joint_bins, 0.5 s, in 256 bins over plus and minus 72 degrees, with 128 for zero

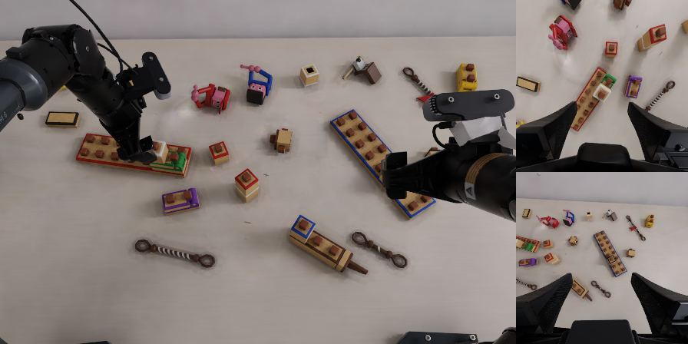R joints 27 58 -51 -22 58 38, 242 -221 249, 59 4 -80, 7 -100 0, 100. L joints -11 109 -81 -11 63 62, 374 199 132, 9 -16 -98, -92 -38 -2, 88. Camera -4 8 698, 47 -1 -88, -2 -100 0

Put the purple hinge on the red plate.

128 128 128 128 128 128 255 116 124 133 135 130 41 227
